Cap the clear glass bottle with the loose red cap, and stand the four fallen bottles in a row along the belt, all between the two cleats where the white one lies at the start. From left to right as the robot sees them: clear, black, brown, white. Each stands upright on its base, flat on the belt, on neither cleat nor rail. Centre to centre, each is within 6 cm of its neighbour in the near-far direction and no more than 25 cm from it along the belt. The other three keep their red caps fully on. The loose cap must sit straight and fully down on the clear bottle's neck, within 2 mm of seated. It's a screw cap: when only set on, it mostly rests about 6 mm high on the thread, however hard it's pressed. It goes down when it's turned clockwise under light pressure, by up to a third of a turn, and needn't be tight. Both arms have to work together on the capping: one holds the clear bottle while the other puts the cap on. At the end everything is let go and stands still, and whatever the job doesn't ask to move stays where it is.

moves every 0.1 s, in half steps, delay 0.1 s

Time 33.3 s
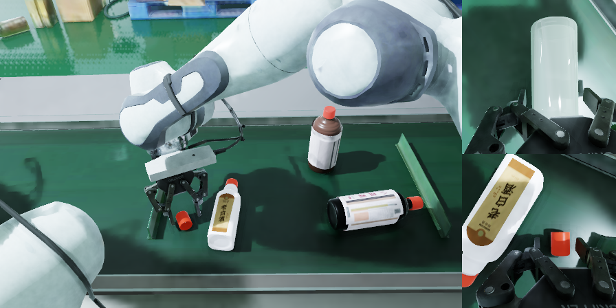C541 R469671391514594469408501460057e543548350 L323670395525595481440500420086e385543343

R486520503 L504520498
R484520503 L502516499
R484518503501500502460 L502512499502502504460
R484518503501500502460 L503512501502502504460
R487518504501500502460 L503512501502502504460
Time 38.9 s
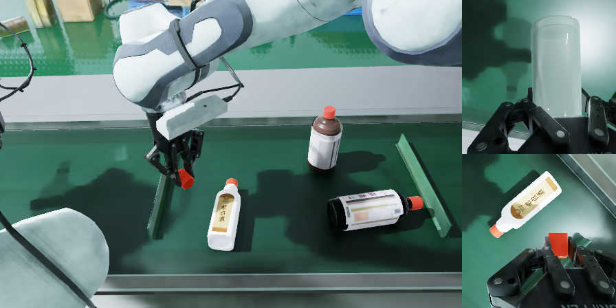C541 R471642395512598483429496430028e553530341 L363632411499599511403502475066e422510318

R569420504518452509490 L668428516547570506490
R569422504518452509490 L667430519548570503490
R564424509520454513490 L664440522548570499490
R562428512520456517490 L661452524547568495490
R557432517518460523490 L657476526547568491490
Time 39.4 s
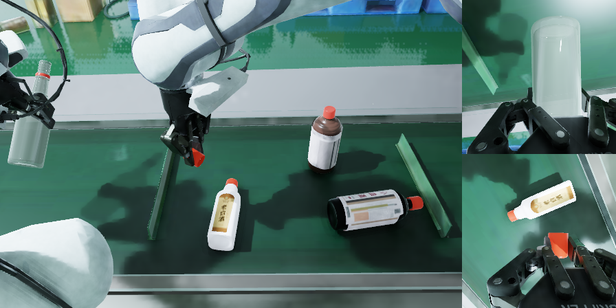C541 R478630398505600494452497412028e562520332 L395621418512591539403503523066e435506303

R554434516517464525490 L656494528545568487490
R549442523517470530490 L655512531542568482490
R544450525517474534490 L656524533538568477490
R539458530516478537490 L657530539533568473490
R535462532517482539490 L653534548532568469490
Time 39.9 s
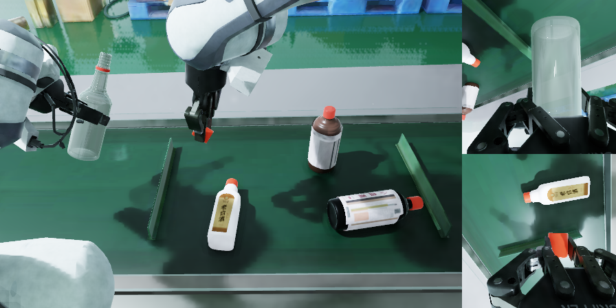C541 R482620405484599502471497404028e570513324 L427621423543575550424500565066e434506302

R533466535517484539490 L651536558529568464490
R528466535517486539490 L648538566525568461490
R527468536515488539490 L649542568520568459490
R522466536515488539490 L650546569517568458490
R520466537515488539490 L651552568512568456490
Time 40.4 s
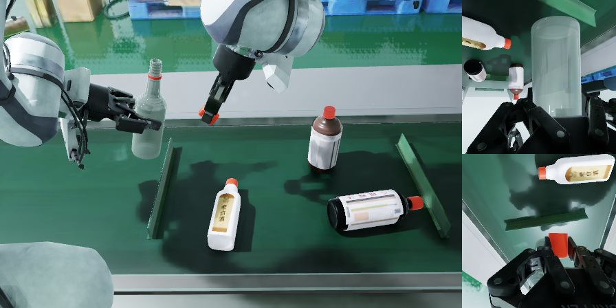C541 R484615415456590506480497402028e574511321 L457627428578553532462500593066e432511324

R518466538512488539490 L655556567508568454490
R517466539512488539490 L627578556504554462490
R513468540511488541490 L594598543501542470490
R506470539508486543490 L553592526498526483490
R501470544506484544490 L522572514498516487490
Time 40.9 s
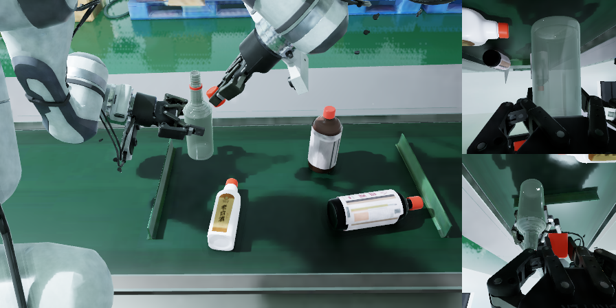C541 R488610424433574510485499401028e577511323 L482640437595532503497499600066e433528354

R493472550506484544490 L505542506498508492490
R487472555505484547490 L500520500497506495490
R483476555505486547490 L499506498497504495490
R481480556504486545490 L500502496497504495490
R471488550505488538490 L499504494497504495490
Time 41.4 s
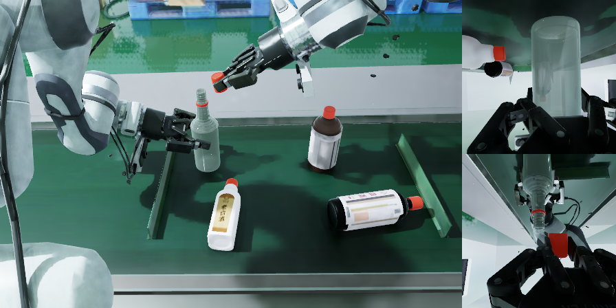C541 R489606432415553506492499400028e580514331 L484650439595531500501499600066e433538363

R460494542505488533490 L501508493497504495490
R449502532504490527490 L501510493497504495490
R441506525504492522490 L499510494497502495490
R445506516503494516490 L499512494497502495490
R452504510503494512490 L500514496497502495490
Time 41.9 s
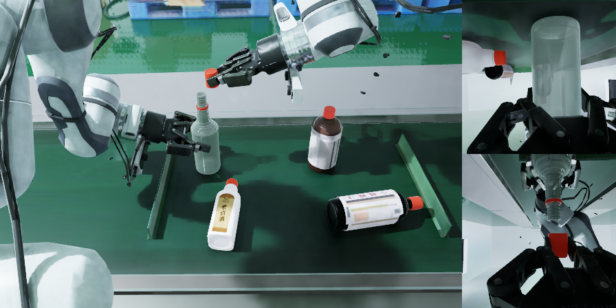C541 R483608438407538503496499400028e582521342 L483652438595531499501499600066e433539364

R461502506504496507490 L500516496497502495490
R465500506503496505490 L501522497
R473498504 L501522497
R479496503 L503522496e479520512
R484496503 L503522496
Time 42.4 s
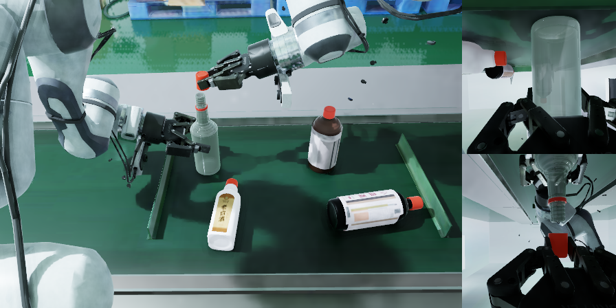C541 R478609439406535502497498400028e581524346 L483652438596529499501499600066e432540364

R486496503 L503522496
R487496502 L502522495
R487496502 L502522495
R487496502 L502522495
R492498502 L502522495
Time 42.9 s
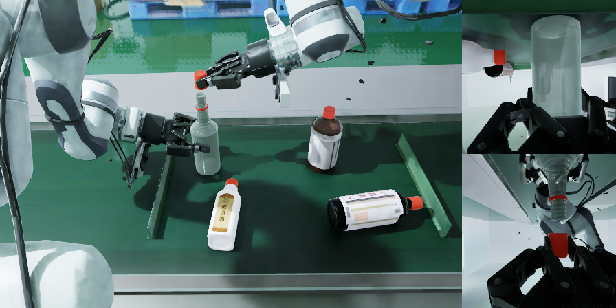C541 R477609439406534501498499400028e581524347 L483652439596527499501500600066e431540364

R496500502 L502522495
L500522496
L500522496
L500522496
L500522496
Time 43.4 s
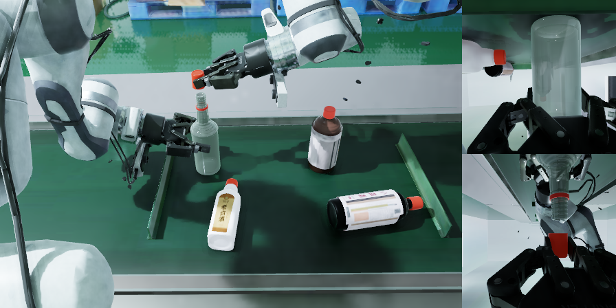C541 R476609439406534501498499400028e581525347 L483652439596527499501500600066e430541365

L500522496
L500522496
L500522496
L500522496
R498502496 L500522496
R500506496501500497490 L500522496
R500508496 L500522496
R500512496500500496490 L500522496
R503516496 L500522496
R503518496 L500522496
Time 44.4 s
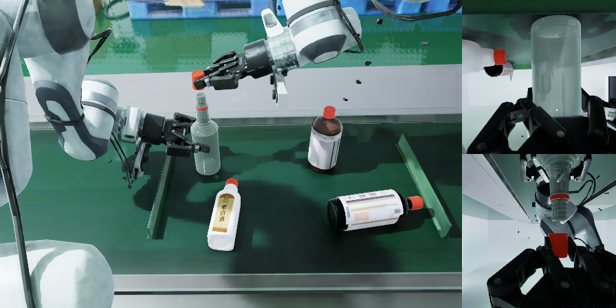C541 R476609439406534501498500400028e580525347 L483652439596527499501499600066e430541365

R503522496 L500522496
R503524496 L500522496
R503520496 L500522496
R503516496 L500522496
R501512497 L500522496
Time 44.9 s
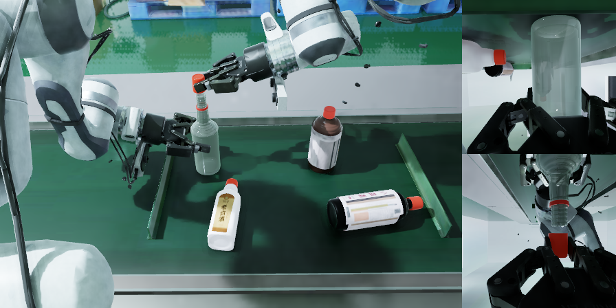C541 R476611439406534501498499400028e580525348 L483652439596527499501499600066e430541365

R501508497 L500522496
R501506497 L500522496
R501504497 L500522496
R503504496 L500522496
R503502496 L500522496
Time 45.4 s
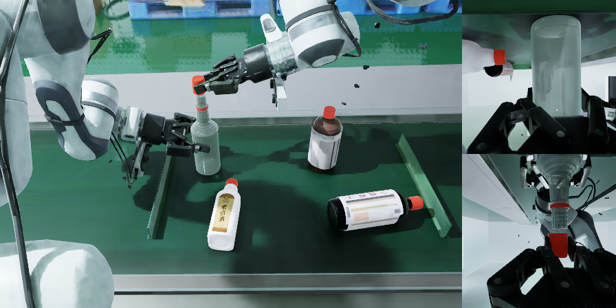C541 R476612439406535502498500400028e580526348 L483652439596527499501500600066e430541365

R503502496 L500522496
R503502496 L500522496
R503502496 L500522496
R503502496 L500522496
R503502496 L500522496
R503502496 L500522496
R503502496 L500522496
R503500496 L500522496
R505498496 L500522496
R506500495 L500522496
R506500495 L500522496
R506500495 L500522496
R506500495 L502522495
R505498496 L502522495
R504494498 L502522495
R504492498 L500522496
R504492498 L500522496
R502492499 L500522496
R502492499 L500522496
R501492497 L500522496
R501494497 L500522496
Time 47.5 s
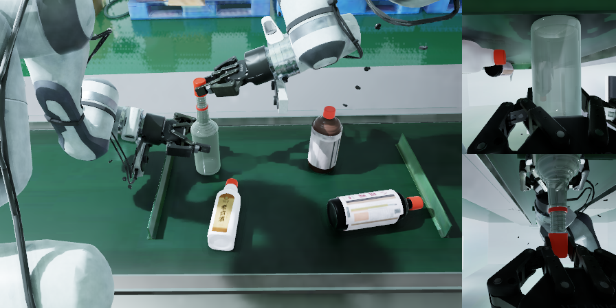C541 R477613439407536502498500400028e580525348 L483652439596527499501499600066e430541365

R501496497 L500522496
R501498497 L500522496
R500500496 L500522496
L500522496
L500522496
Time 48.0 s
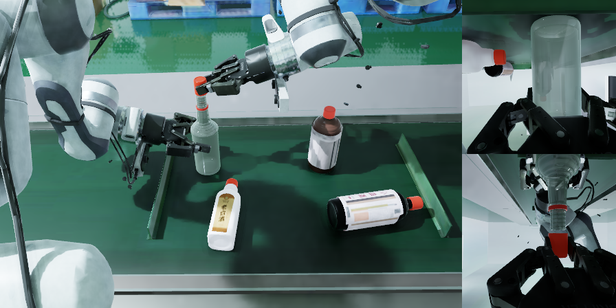C541 R477613439407536502498500400028e580525348 L484652439596527499501499600066e430541365

L500522496
R499502498 L500522496
R497506499 L500522496
R497510499 L500522496
R498514501 L500522496
R500520500 L500522496
R500526500 L500522496
R500528500 L500522496
R498532501 L500522496
R498538501 L500522496
R496540500 L498524496
R494544501 L498524496
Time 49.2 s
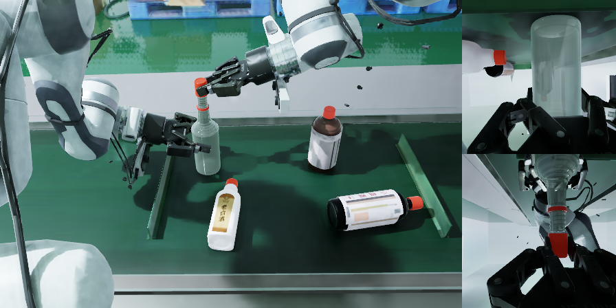C541 R478614438407536501498499400028e581525348 L484652438596527499502498600066e430541365

R493544504 L496524497
R493540504 L496524497
R491538504 L496524497495500504490
R491538504 L495524498495500504490
R491534504 L495524498495500504490
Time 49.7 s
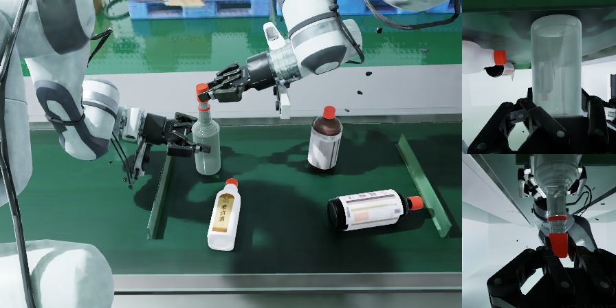C541 R478617438407536501498499400028e581526349 L484652438596527498502498600066e430541365

R489530505 L495524498495500504490
R488528503 L495524498495500504490
R488528503 L495524498495500504490
R489528505 L495524498495500504490
R488528503 L495524498495500504490
R489528505 L495524498495500504490
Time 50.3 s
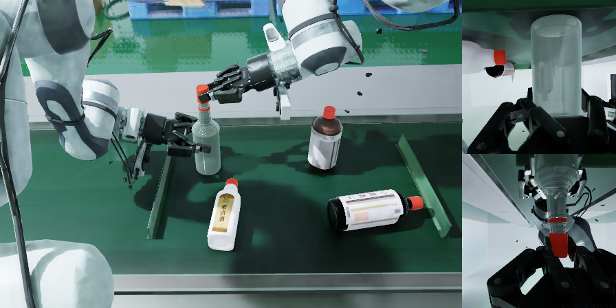C541 R478617438407536501499500400028e581527349 L484652438596527498502498600066e430541365

R489524505 L495524498495500504490
R489512505 L495524498495498503490
R491510504 L496524497495500504490
R493510504 L496524497495500504490
R497506504500500500528 L496524497495500504490
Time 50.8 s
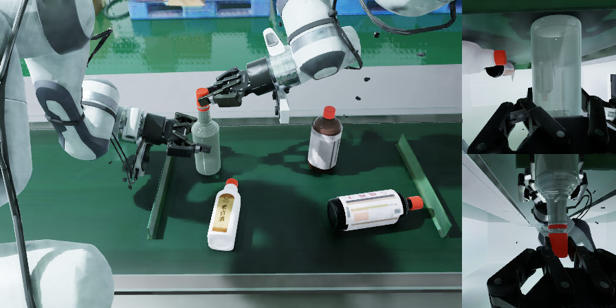C541 R478620438406535501499500400028e581528351 L484652438596527498502498600066e430541365

R501502502500500500528 L496524497495500504490
R501502502500500491528 L496524497495500504490
R501500502501500484520 L496524497495500504490
R501494506501502462508 L496524497495500504490
R500488509501502444500 L496524497495500504490
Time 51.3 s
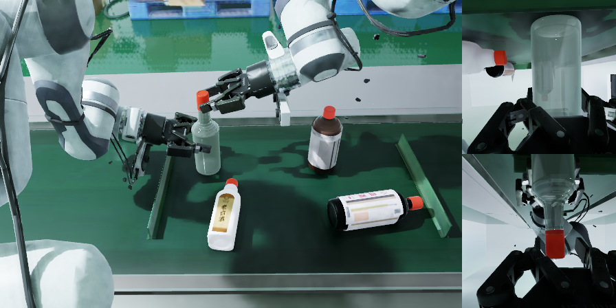C541 R478622436408539500500500400056e580528350 L484652438596527498502498600066e430541365

R497474512501504428500 L496524497495500504490
R496458515502506423500 L496524497495500504490
R499452516505508420500 L496524497495500504490
R502454517506508421500 L496524497495500504490
R505460520507508423500 L496524497495500504490
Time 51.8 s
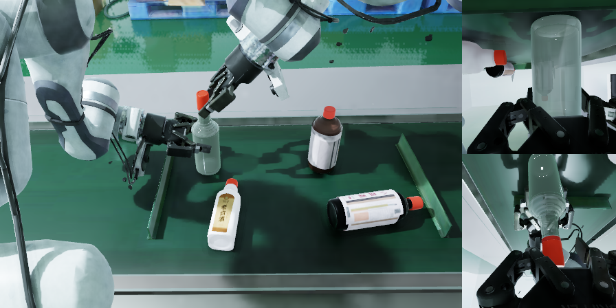C541 R478625435436576496502497400056e571525345 L484652438596527498502498600066e430541365

R507466519505508424500 L496524497495500504490
R508470521503508429500 L496524497495500504490
R506470526502508432500 L496524497495500504490
R502478526502506441500 L496524497495500503490
R498484528502506450500 L496524497495498503490
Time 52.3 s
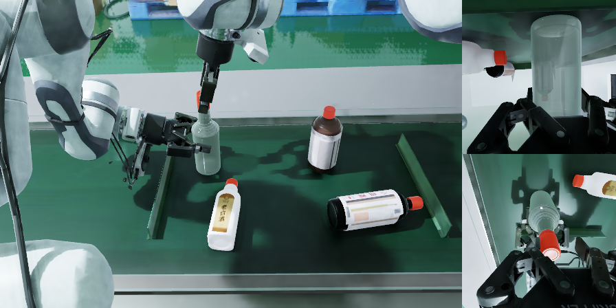C541 R480622434478598498501499400056e561526341 L484652438596527498502498600066e430541365

R495486527502506463500 L495524498495498503490
R495484527505508473500 L495524498495498503490
R498482528505508482500 L495524498495498503490
R500478527506508490500 L495524498495498503490
R502474526506506495500 L495524498495498503490
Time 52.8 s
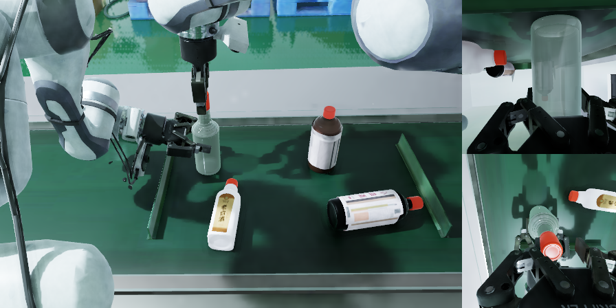C541 R479624434498600497501497400056e553532344 L484652438596527498502498600066e430541365

R502472523506506495500 L495524498495498503490
R502472521506506495500 L495524498495498503490
R499476516505506497500 L495524498495498503490
R496486511 L495524498495498503490
R497498504 L495524498495498503490
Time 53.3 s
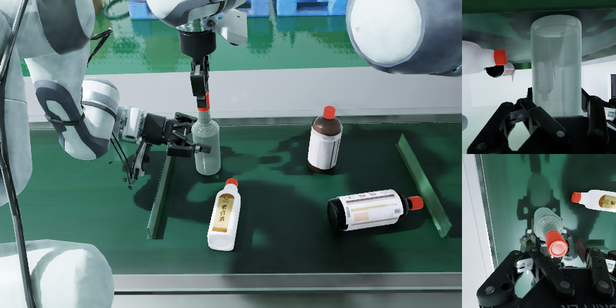C541 R480620437500600499498499400056e552533344 L484652438596527498502498600066e430541365

R501504502 L496524497495498503490
R500506500 L496524497495498503490
L496524497495498503490
L496524497495498503490
L496524497495498503490
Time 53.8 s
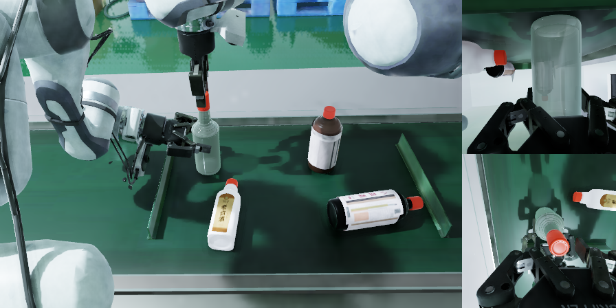C541 R480621438500600499498499400056e552533344 L484652438596527498502498600066e430541365

L496524497495498503490
L496524497495498503490
R502498499500500500460 L496524497495498503490
R502502499500500500460 L496524497495498503490
R502502499500500500460 L496524497495498503490
R502502499500500500461 L496524497495498503490
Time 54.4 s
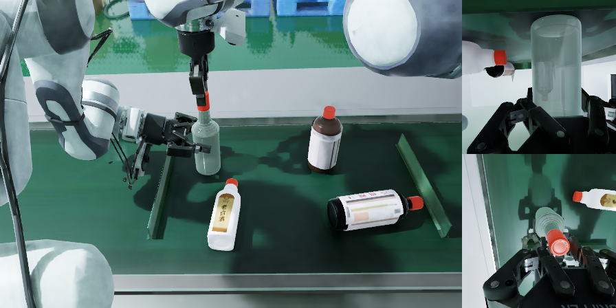C541 R479621438500600500498500400034e552533344 L484652438596527498502498600066e430541365

R502502499500500500471 L496524497495498504490
R502502499500500500471 L496524497495498504490
R502502499500500500471 L496524497495498504490
L496524497495498504490
L496524497495498504490
L496524497495498504490
L496524497495498504490
R502514499500506500490 L496524497495498504490
R502516499500512500490 L496524497495498504490
R502516499500532500490 L496524497495498504490
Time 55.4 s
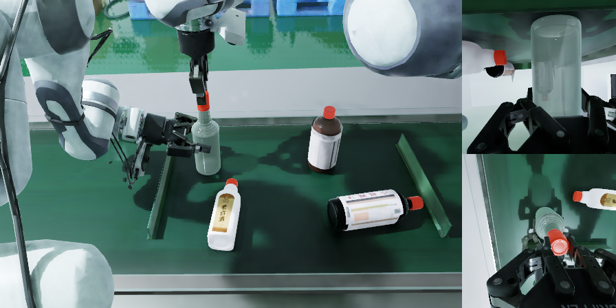C541 R479621438500600500496500400029e552533344 L484652438596527498502498600066e430541365

R502516499500550500490 L496524497495498504490
R502514499500574500490 L496524497495498504490
R502514499500590500490 L496524497495500504490
R502516499499604503490 L496524497495500504490
R502516499499612503490 L496524497495500504490
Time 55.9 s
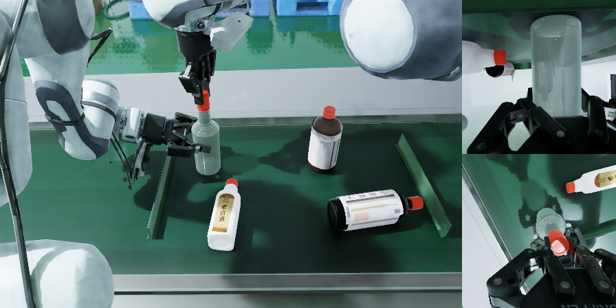C541 R480621438501600501457501410029e551533343 L484652438596527498502498600066e430541365

R503518496500616504490 L496524497495500504490
R503516496499618503490 L496524497495500504490
R503514496499618503490 L496524497495500504490
R500500500500500500490 L496524497495500504490
R500500500500500500490 L496524497495498504490
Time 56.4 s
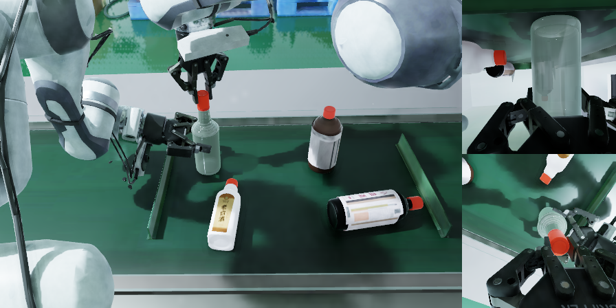C541 R480621438502600501409502458029e549533342 L484652438596527498503498600066e430541365

R500500500498486501490 L496524497495498503490
R500500500498490501490 L496524497495498503490
R500500500498492501490 L496524497495498503490
R500500500498492501490 L496524497495498503490
R500500500498494501526 L496524497495498503490
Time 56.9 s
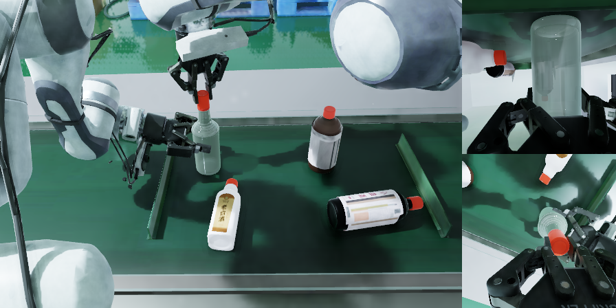C541 R480621438502600501409503458029e548533341 L484652438596527498503498600066e430541365

R500500500498494501526 L496524497495498503490
R500500500498498501526 L496524497495498503490
R498500501498498501518 L496524497495498503490
R496498497499500503506 L496524497495498503490
R495498498 L496524497495498503490
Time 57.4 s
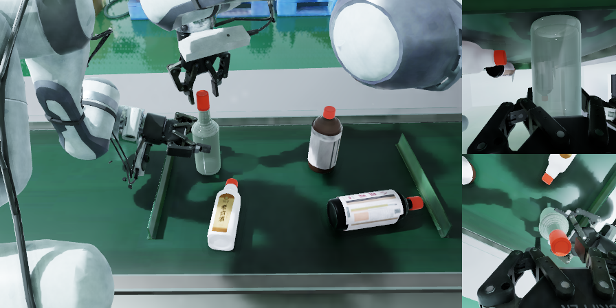C541 R480621438503600501411503455055e548533341 L484652438596527498503498600066e430541365

R495498498 L496524497495498503490
R495498498 L496524497495498503490
R496498500 L496524497495498503490
R497498499 L496524497495498503490
L496524497495498503490
